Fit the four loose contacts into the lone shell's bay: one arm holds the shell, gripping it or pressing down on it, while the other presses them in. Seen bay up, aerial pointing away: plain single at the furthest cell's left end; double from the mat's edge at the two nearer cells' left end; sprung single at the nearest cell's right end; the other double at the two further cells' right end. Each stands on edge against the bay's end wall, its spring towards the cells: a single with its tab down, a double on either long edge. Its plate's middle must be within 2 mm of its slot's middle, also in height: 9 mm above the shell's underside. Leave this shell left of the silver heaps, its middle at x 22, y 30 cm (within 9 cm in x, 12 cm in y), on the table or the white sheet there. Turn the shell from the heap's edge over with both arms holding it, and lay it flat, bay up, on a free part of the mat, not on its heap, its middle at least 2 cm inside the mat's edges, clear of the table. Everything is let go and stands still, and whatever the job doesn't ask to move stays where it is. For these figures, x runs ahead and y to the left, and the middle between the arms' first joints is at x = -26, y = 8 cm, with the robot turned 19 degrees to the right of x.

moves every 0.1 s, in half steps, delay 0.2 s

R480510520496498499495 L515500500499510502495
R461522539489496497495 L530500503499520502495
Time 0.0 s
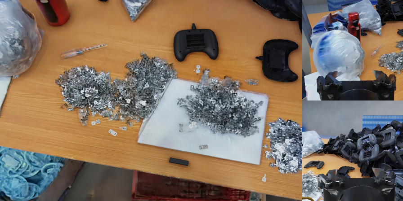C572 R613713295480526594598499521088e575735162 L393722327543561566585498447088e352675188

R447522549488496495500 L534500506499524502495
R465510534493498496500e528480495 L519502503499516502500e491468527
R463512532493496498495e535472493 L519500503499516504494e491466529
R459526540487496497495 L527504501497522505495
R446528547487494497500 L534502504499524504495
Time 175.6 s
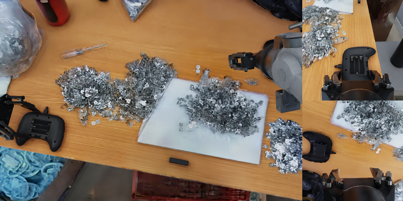C572 R560733349489587549402498480076e604630239 L429760310563577490485499401067e351661242

R540506519496514499500
R540506519496514499500
R547512521494516500500
R553512521496518499500
R544512518496516499500e477490523
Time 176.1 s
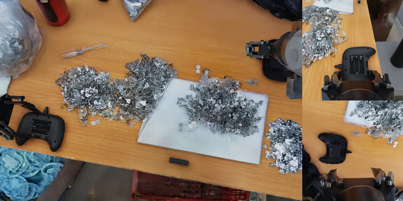C572 R573734355497589546400499496082e600628243 L429760310563577490485499401067e351661242

R525522510496510501506e475490525
R515524509498506501506
R509524504
R502524501496502501500
R502522501498504501500e482496517
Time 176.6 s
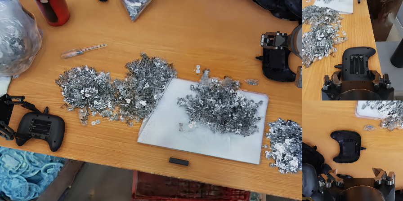C572 R583737359504590544400500508087e596628247 L429760310563577490485499401067e351661242

R500520500e479492516
R501518498498502501500
R501514502
R499516502
R495516497
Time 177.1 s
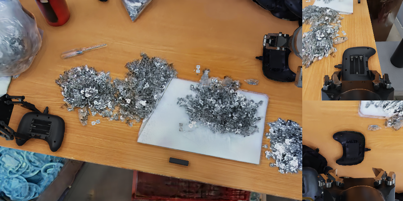C572 R586741360506590544401501511087e594628250 L429760310563577490485499401067e351661242

R491510498e488496509
R489508497e488494509
R491504498
R489504499
R489504497
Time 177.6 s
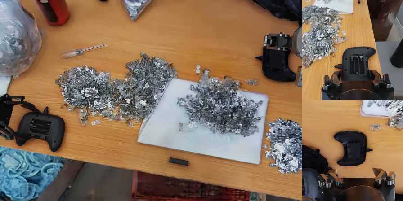C572 R587742360506590543401501511087e593627251 L429760310563577490485499401067e351661242

R491504496
R493504498
R496502499
hold
hold
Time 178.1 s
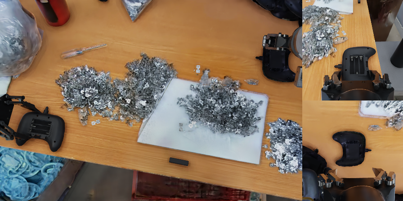C572 R586742360505590543401500511087e592628252 L429760310563577490485499401067e351661242

hold
R501530496 L500500500500502500522
R502560491 L500500500500502500522
R503572487 L499500498500500500516
R502564491496500501500 L504496499
R503546505 L505496503
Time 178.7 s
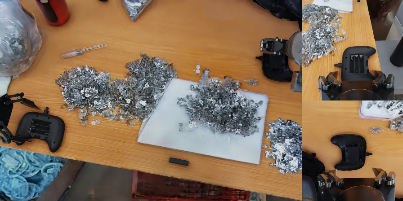C572 R586749359505590544401500511087e592630253 L428761310563577489484499401086e352661242

R505536513 L503496503
R503516512500500500492 L491470504
R502504506500500500492 L479442506
R487458499502500499484 L483408515
R473418491500500500484 L491388513
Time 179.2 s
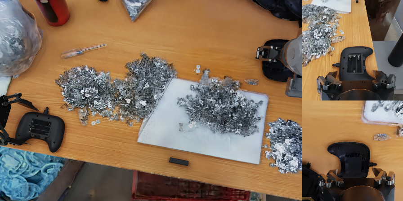C572 R586759360504591542401500511083e592635257 L427758309563577488484497401088e351661240

R462394489502500499484 L512384513505500497500
R460396488502498499484 L528390511507498494500
R458420480499500502484 L539422506513494488500
R461432483498504507484 L543452505518490483500
R462442483498504507484 L543468497516490483500
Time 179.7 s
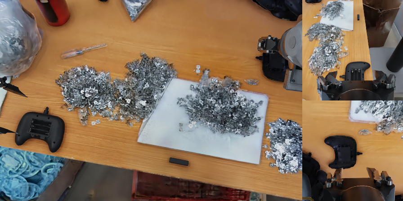C572 R578739357504591542401499511057e591624250 L428733310565576491486500401088e349664232

R461444483497506513484 L549470500518490483500
R453448479495510520484 L558472499520490482500
R457448478495512520484 L559476495518492483500
R453450477495512520484 L559476495516492483500
R451452478495512522484 L557480496514490484500
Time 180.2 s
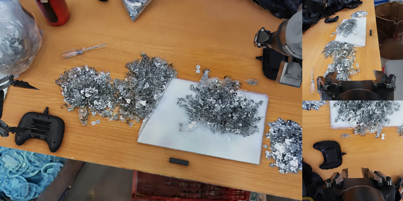C572 R567725352495592538403487518029e591617244 L439726311575565510498518402088e347670220

R450454476495510522487 L558480493516490483500
R473472484497506511490 L537488490510496489500
R471472485497506511492 L537490490508496490500
R455464477494510518500 L548484500513492486500
R448454476495510520500 L558482491514492484500
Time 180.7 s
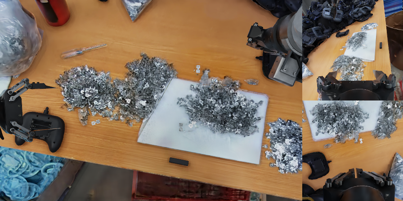C572 R556715346482592535408472528002e592613239 L452721311581553524508530405088e347674213

R472472487497506511500 L535490491510496489500
R473474484497506511500e518508483 L535490491510494489500
R457464476494510518500e523510477 L546484501513490486500
R444456475496512524500 L559482489514492484500
R469472485499506513500 L537492490508496490500
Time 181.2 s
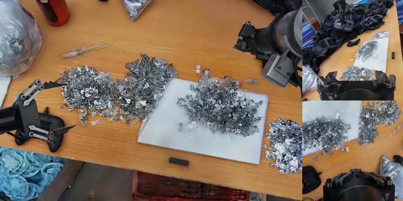C572 R545707341471590533417460538000e593611235 L462717312584539536520540410088e348675210

R473472484497506511500 L539492490508496490500
R457464478494510518500 L548484500515490486500
R448454476495510520500e527518478 L561484488514492484500
R471474483497506511500e528526489 L538494486506498490500
R488492495 L542492487508496490500
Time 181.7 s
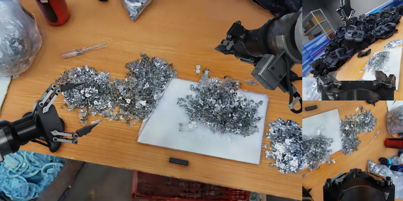C572 R534698336460586533428448547000e595611230 L473713312585523548533548418088e348672215

R499504496 L558480499518488483500
L560488484513494486500
L558496483509496487500
Re511516501 L564484492516490481500
Re513518503 L560494484511496487500
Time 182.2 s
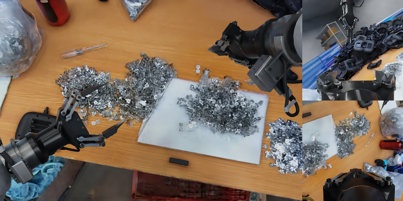C572 R531695335457584533431446548000e598614229 L485708312582506557545553428088e351663238

L560494484511496487500
L555482496516490483500
L557488489512494484500
L532496496506496492500
L526494497506496492500
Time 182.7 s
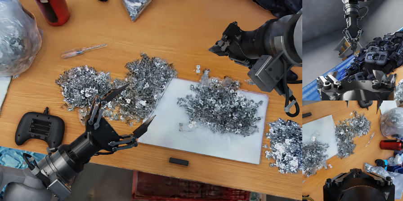C572 R531696334457584532431446548000e600616229 L499703311576486563559555440088e369662272

Re511518503 L525488502508494492500
Re513518503 L528492497506498492500
L521492501506498492500
L517494502507496494500
L516494500505496497500
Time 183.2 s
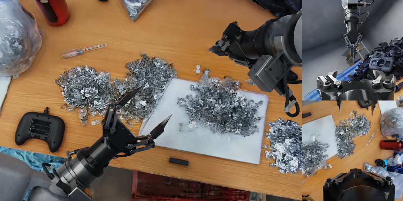C572 R531696334457584532431446548000e601618229 L506702310573477564565554446088e380670283

L515494500503498495500
L513492501505498495500
Re509516502 L513492501505496495500
Re509514502 L509496502
L504498501e497510497
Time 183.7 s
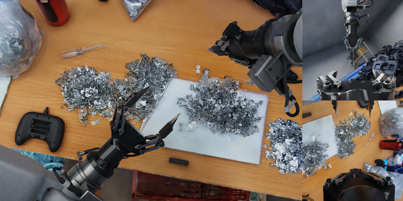C572 R531695334457584533431446548000e601618229 L509701310570471565568554450088e386675287

Le492506494
hold
hold
hold
hold
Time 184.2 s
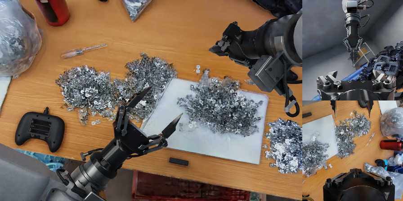C572 R531696334457584532431446548000e602619230 L510700310569470566569553451088e387678287

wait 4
R524516512504494491515
R547534523505488480515
R545534523504490483512
R546532525506492482518e507524519
R551534528507490480515e509530518
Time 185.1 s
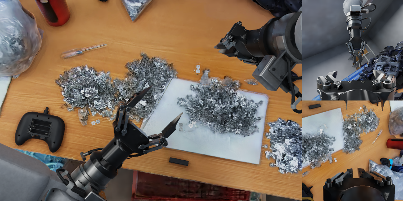C572 R537700337463587532424452543013e602621232 L510700310569470566569553451088e387678287

R543530522504490484510
R543530524504490483517
R548534527507488480515
R543532522506490482510e504520515
R545534521504490483517
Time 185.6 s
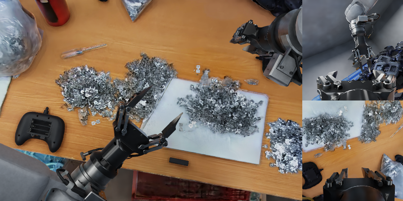C572 R550708343477591535412465533038e602625236 L510700310569470566569553451088e387678287

R550536526505488480516
R543532522504490483511
R543532522504490483518
R548536527507488480515
R544536519506490482510
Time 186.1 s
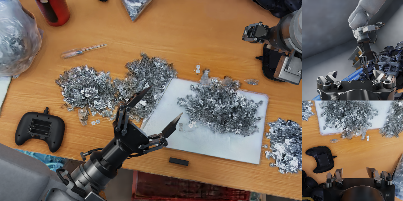C572 R563717349490592537404481522061e603629240 L510700310569470566569553451088e387678287

R542538518504490483517
R547542523505490480515
R539542517504492483510
R535544514500496492500e488498516
R533544516e486498518
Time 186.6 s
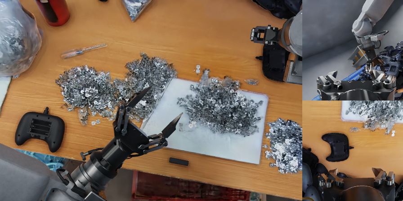C572 R575727356503591542401498512086e603633243 L510700310569470566569553451088e387678287

R539538515
R523520509
R514518505
R512520507e487488512
R514522507e483484513
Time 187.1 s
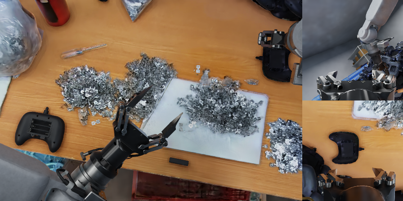C572 R582736358505591542401501510087e601635246 L510700310569470566569553451088e387678287

R516514506
R515506509
R510510506
R507514502e484486510
R507512504e480482511
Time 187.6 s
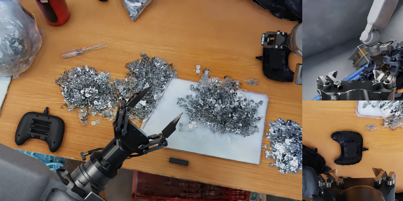C572 R585740360505591542401500510087e599634248 L510700310569470566569553451088e387678287

R511506503
R507500504
hold
hold
hold
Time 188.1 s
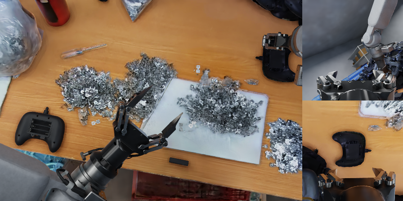C572 R586743360505591542401500510087e597633250 L510700310569470566569553451088e387678287

R501524496
R502546491
R500550485
R499540490
R497532497
R498530499
R500524500e488498511
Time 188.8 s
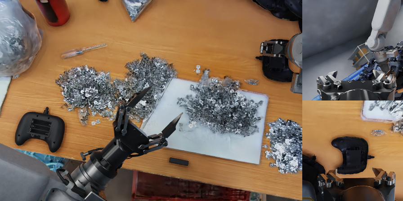C572 R587751359505590542401500511087e597636252 L510700310569470566569553451088e387678287

R500512500e488492509
R502508501
R500506508
R500512506
R499514504
